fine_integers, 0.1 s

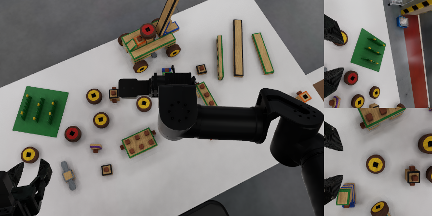R 507 -153 92, 19 -2 -98, 89 -41 18, 48. L 481 257 150, 73 -19 -66, -26 -97 -1, 48. Camera 221 -8 1004, 28 -13 -95, -43 -90 0
50728,-15322,9222,25295,16358,2267,4798,48142,25651,14958,27492,-3641,12516,4754

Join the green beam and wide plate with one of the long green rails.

52251,-22184,9173,26941,13216,4008,4727,48130,25642,14952,27507,-3620,12518,4697
